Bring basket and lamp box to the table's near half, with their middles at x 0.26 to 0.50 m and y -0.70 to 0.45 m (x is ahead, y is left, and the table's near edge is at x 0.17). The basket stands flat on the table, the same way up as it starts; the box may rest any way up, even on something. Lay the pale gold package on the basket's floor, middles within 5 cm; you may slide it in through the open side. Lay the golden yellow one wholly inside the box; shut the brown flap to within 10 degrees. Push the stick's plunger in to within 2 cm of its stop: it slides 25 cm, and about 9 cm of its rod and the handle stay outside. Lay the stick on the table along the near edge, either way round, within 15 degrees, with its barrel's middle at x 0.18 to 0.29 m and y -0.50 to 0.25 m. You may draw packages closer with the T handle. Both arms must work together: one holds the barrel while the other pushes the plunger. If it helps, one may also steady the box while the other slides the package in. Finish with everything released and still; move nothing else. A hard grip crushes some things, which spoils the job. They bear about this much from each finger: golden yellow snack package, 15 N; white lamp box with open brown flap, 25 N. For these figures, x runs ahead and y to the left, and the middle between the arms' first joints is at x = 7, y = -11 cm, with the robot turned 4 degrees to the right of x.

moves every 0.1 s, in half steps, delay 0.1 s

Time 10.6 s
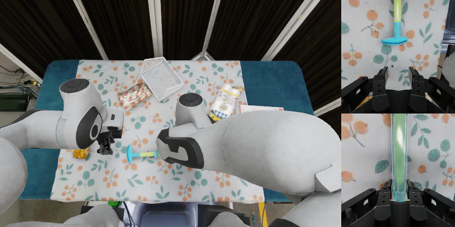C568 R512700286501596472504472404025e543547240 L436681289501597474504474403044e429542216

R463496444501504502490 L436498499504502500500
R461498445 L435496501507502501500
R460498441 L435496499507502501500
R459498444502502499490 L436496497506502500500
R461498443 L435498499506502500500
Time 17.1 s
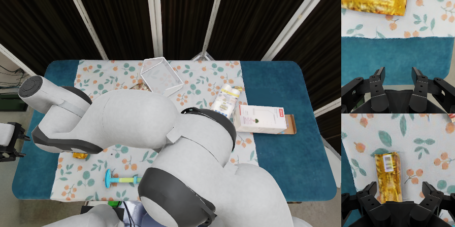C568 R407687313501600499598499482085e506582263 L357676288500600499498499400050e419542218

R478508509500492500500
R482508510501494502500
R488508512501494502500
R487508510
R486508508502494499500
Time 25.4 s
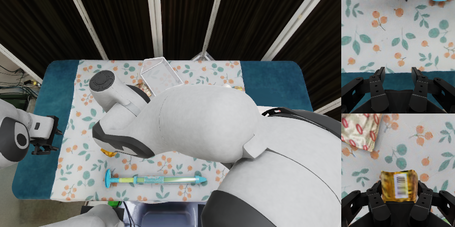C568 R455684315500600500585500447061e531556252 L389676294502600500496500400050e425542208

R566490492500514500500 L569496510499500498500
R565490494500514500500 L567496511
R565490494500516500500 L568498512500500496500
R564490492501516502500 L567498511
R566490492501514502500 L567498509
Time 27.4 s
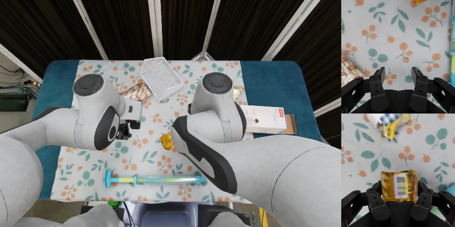C568 R526675308500600500546500411061e548542217 L459674307508600500494500400050e430542216

R565490494500510500500 L566498513
R567492494500510500500 L568498512
R569492493500512500500 L568498512499500498500
R567492494502512499500 L567498515
R567492494502510499500 L566498513
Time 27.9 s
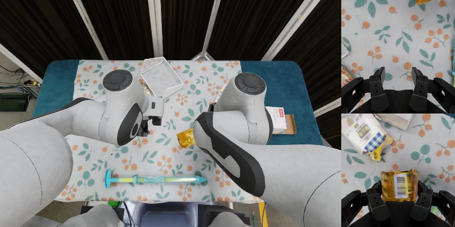C568 R544672306499600500535500406061e551542211 L476674310509600500494500400050e434542223

R569492493500510500500 L566498511499500498500
R569492495500510500500 L566498513
R568492495500508500500 L565498514
R567492494500510500500 L566500513499502498500
R567492494500510500500 L567498515
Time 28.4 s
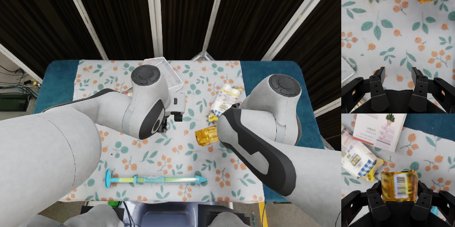C568 R562671305499600500526500403061e552542208 L494674313511599499494500400050e439543231

R568492495499510498500 L565496514
R568492495499510498500 L566498513
R568492495500510500500 L565498514
R569494495500508500500 L563498515500500500500
R569494495500508500500 L565498514
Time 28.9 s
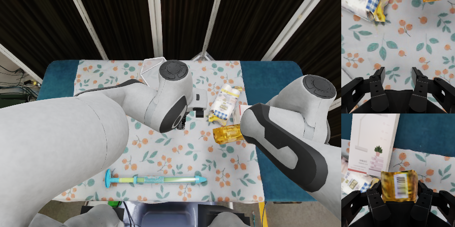C568 R579669303499600500516500401061e554542208 L512674316513599499493500400050e444546240

R568494497499510498500 L566496513499500498500
R568494495500510500500 L565496514
R569494495500510500500 L565498514
R568494497500510500500 L565498514
R568494497499510498500 L566498513500500500500
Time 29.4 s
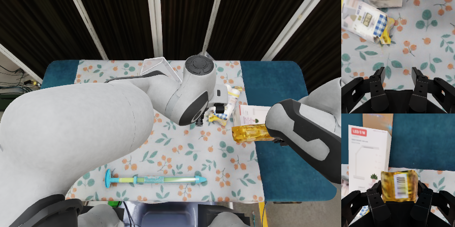C568 R597667301499600501506501400061e556542209 L529673319514599498493500400050e450550248

R568494497497510499500 L565498514
R569494495500510500500 L563498515500500500500
R570494496500508500500 L565496514
R569494495500508500500 L565496516500502500500
R566496498498510501500 L562498517
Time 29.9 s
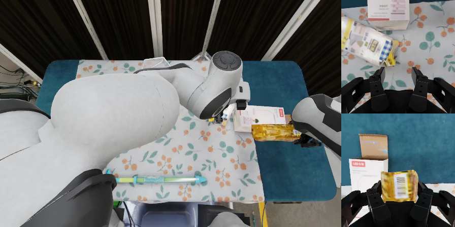C568 R615666299500600501497501400061e560542214 L546673322516599498492499400050e457556255

R562494498500510500500 L558500514
R539496499 L536498509
R512498502 L527496508502500499500
R497500503 L524496510
L530500509
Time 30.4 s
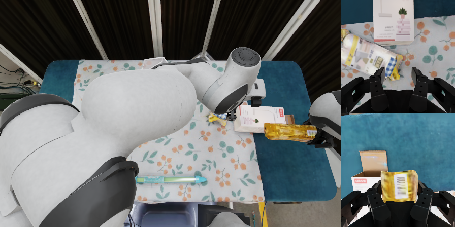C568 R625665298500600500492500400061e562542217 L557673325517599498492499400050e462561259

L526500506
L518498507
L513496505
L513500505
L513500505
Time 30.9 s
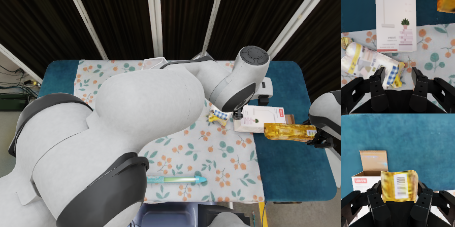C568 R625665298500600500492500400061e562542217 L564673326518598498492499400050e465564262

L511498506
L510498504
L505498502
hold
L497498503
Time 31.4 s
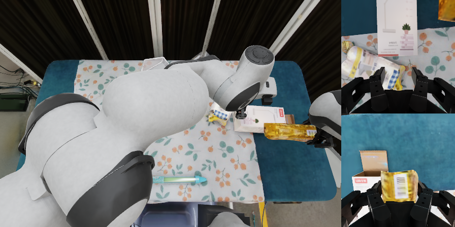C568 R625665299500600500492500400061e562542217 L567673326518598498492499400050e467566262

L497498503
hold
hold
hold
hold
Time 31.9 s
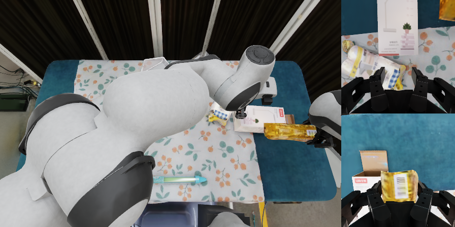C568 R625665299500600500492500400061e563542218 L567673327517599498492500400050e467566263

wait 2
R522508510 L502520499498500496500
R544516523 L502542499500498494500
R558522530499500503500 L504558498500498489500
R556520529 L504554498500498489500
R550514527 L504544498498498490500
R551514524501498502500 L506542500499498492500
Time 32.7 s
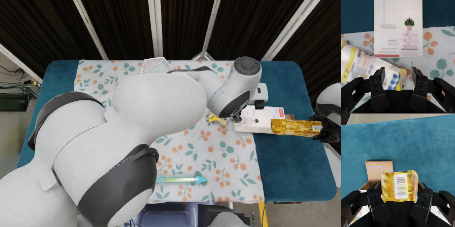C568 R636669305499600500491500400061e568545229 L567684326522598499494500400050e468569265

R546516522 L510532498500500494500
R541514520 L512518497
R531508517 L511506500
R518504507 L507502501
R515504505 L506506500
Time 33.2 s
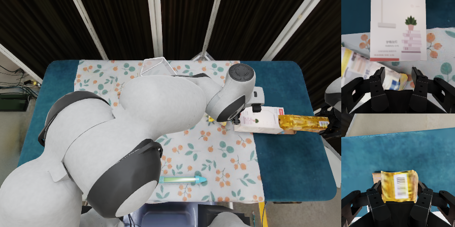C568 R646672310498600500492500400061e574549239 L568689326525597499494500400050e469572267

R515504505501498502500 L509504501
R518504507 L509504501
R518504506 L507504501
R513504505 L505504502
R511504506 L505502502
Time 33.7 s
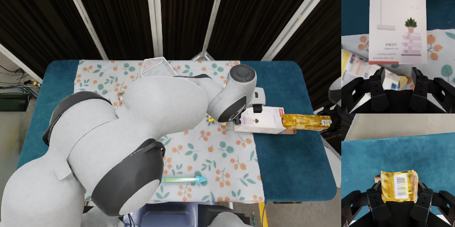C568 R649673312497600500493500400061e576551242 L570690326525597498494500400050e470573268

R513504505 L506504500
R510502504 L504504500
R507500501 L503502501
hold
hold
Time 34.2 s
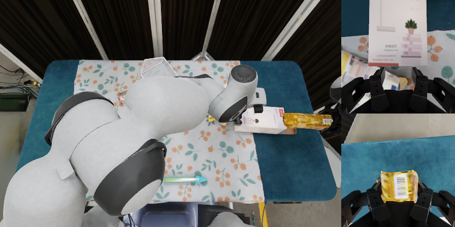C568 R651674313497600500493500400061e578552244 L571690326525597498494500400050e471573268

hold
R527506508
R555512516
R572518522
R568516523
R558520523
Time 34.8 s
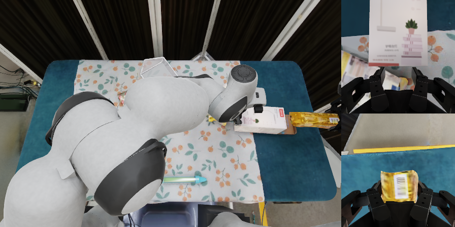C568 R662677316498600500493500400061e583557249 L571691326525597498494500400050e471573268

R554528521
R535548511
R518556507
R502558504
R499558503
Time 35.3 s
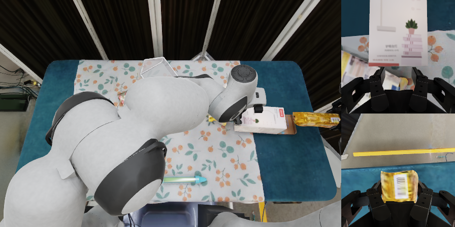C568 R671688319497600500493500400061e590566257 L571691326525597498494500400050e471573268

R483548501
R468536502
R450514504
R442502503
R440496502
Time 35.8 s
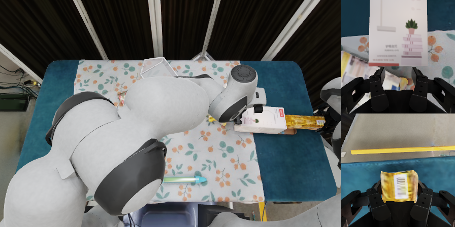C568 R664698320497600500493500400061e590568259 L571691326525597498494500400050e471573268

R442498501
R444500500
R443498498
R444498500
R442498501
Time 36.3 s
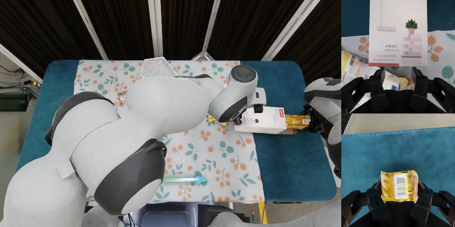C568 R648698321497600500493500400061e583563258 L571691326525597498494500400050e471573268

R442500501
R445500499
R469500498
R478504499
R480508498
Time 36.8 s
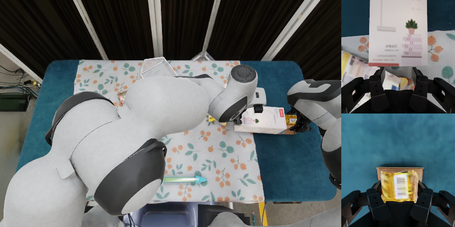C568 R636698322497600500493500400061e578560256 L571691326525597498494500400050e471573268

R478508500
R481506501
R487504499
R484506498
R487504499
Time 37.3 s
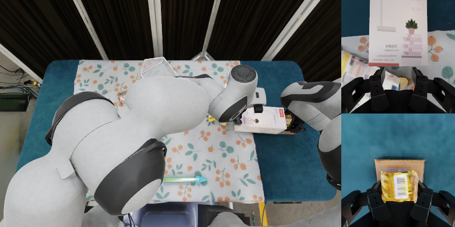C568 R631701322497600500493500400061e577560257 L571691326525597498494500400050e471573268

R487502499
R487500499
R485500500
R489498500
R495498498
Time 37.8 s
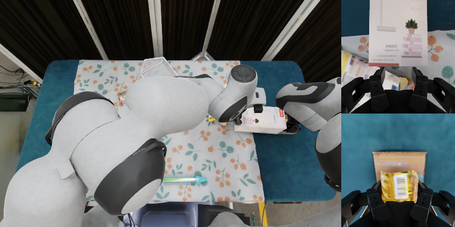C568 R628702323497600500493500400061e576560257 L571691326525597498494500400050e471573268

R495498498
R495498498500500500509
R495498498500500500509
R496498500500498500506
R497500499
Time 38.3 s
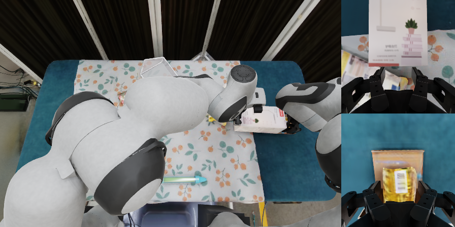C568 R627701322497600500493500400070e576559257 L570691326525597498494500400050e471573268

hold
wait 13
R511492500
R524482501
R535476500
R539474499499500503500 L494502502
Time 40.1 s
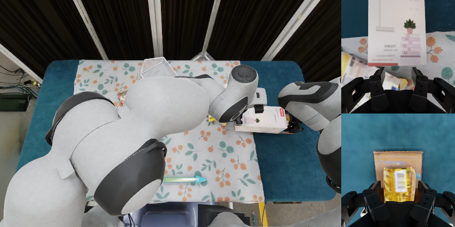C568 R629700323497600501494500400070e576559256 L571690326526597498494500400050e471573268

R535486496499500507466 L494502502
R533494497499500509466
R534500499502500510470
R535502500502498510479
R522512501500498506488
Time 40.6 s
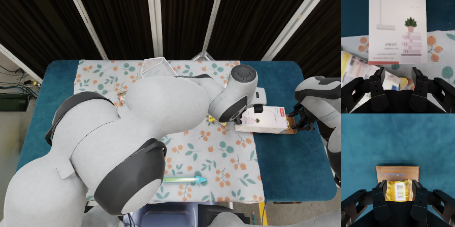C568 R638696322491600500494500400043e580560255 L571690326525597498494500400050e471573268

R512522502
R494530502501500502500
R493526503
R481514501501500513500
R464512502500500522500
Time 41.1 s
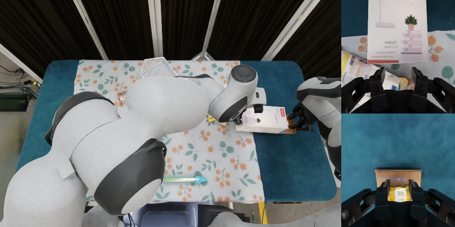C568 R638701322487599501494500400036e583563257 L571690326525597498494500400050e471573268

R456512503502500525500
R468510502503500518500
R474508500502500514500
R481508501500500511500
R486508502500500506500
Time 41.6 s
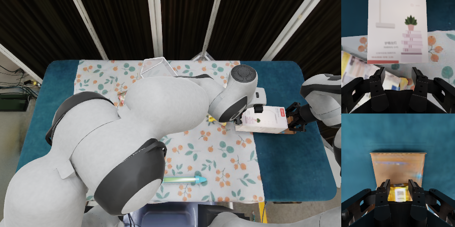C568 R629702322471596502494500400036e586563257 L571691326525597498494500400050e471573268

R486508502500500506500
R485508500
R482506499500500506500
R482508499
R484508498
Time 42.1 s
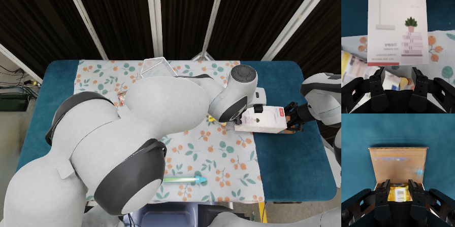C568 R626702323467594502494500400036e586564257 L571690326525597498494500400050e471573268

R492508497
R497508497
R497508497
R499508498
R499506498
R499506498
R499506498
R499506498
R495506498501500513500
R491506499500500522500
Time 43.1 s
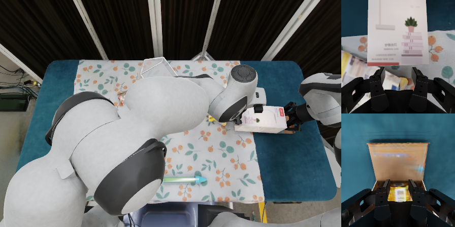C568 R624702323466594502494500400036e586563257 L571690326525597498494500400050e471573268

R498498501501500517500
R505490502
R512486502500500494500
R518488497500500489500
R522494495500500489500
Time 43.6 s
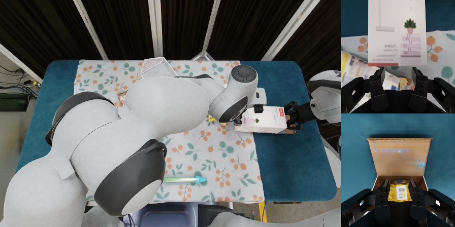C568 R624700324459591503494500400036e588564256 L571690326525597498494500400050e471573268

R517496495498500490500
R518496497498500490500
R521496498500500489500
R519498494500500489500
R519498494498500490500
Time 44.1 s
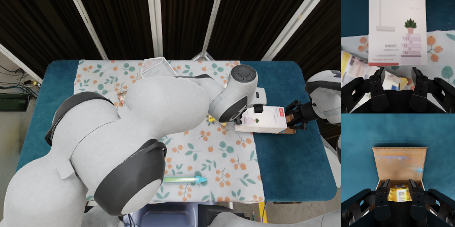C568 R628698323467594502494500400036e586563256 L571690326525597498494500400050e471573268

R512498497
R506500500
R506500498
R506500498
R506500498
R506500498
R504500498
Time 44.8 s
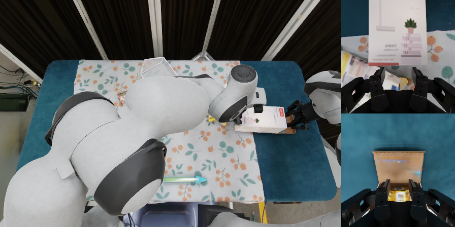C568 R629698323470596501494500400036e585562256 L571690326525597498494500400050e471573268

hold
hold
R500512500502500504500
R496522500501500508500
R493528503503502512500
R493522505502500510500
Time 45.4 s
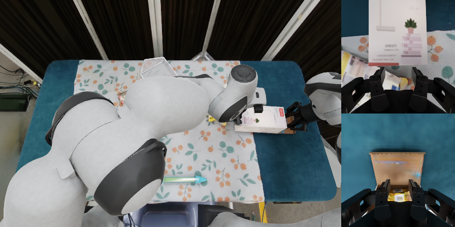C568 R629701322467595502494500400036e586564256 L571690326525597498494500400050e471573268

R495510504500500506500
R491504504500500504500
R486502504
R486502502502500504500
R486502502502502504500
